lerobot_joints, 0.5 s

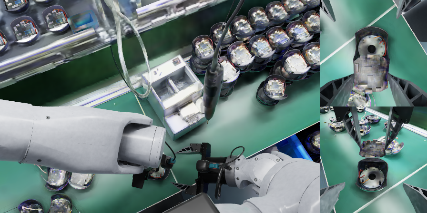R joints 20 52 -84 -134 4 -1 28, 156 -95 67, 48 70 -53, 83 -56 1, 79. L joints -17 -85 38 -121 -62 48 -19, 206 -18 75, 0 0 -100, -80 60 0, 45. Camera 94 -15 802, 32 -15 -94, -43 -90 0
{"right_j1.pos": 19.7, "right_j2.pos": 52.3, "right_j3.pos": -83.7, "right_j4.pos": -133.8, "right_j5.pos": 4.3, "right_j6.pos": -0.7, "right_j7.pos": 27.6, "right_grip.pos": 95, "left_j1.pos": -16.6, "left_j2.pos": -84.8, "left_j3.pos": 37.7, "left_j4.pos": -120.6, "left_j5.pos": -62.1, "left_j6.pos": 47.6, "left_j7.pos": -19.0, "left_grip.pos": 55}

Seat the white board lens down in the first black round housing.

{"right_j1.pos": 19.6, "right_j2.pos": 52.3, "right_j3.pos": -83.7, "right_j4.pos": -133.9, "right_j5.pos": 4.2, "right_j6.pos": -0.6, "right_j7.pos": 27.4, "right_grip.pos": 95, "left_j1.pos": -18.0, "left_j2.pos": -88.6, "left_j3.pos": 39.2, "left_j4.pos": -119.8, "left_j5.pos": -67.1, "left_j6.pos": 45.7, "left_j7.pos": -15.4, "left_grip.pos": 43}
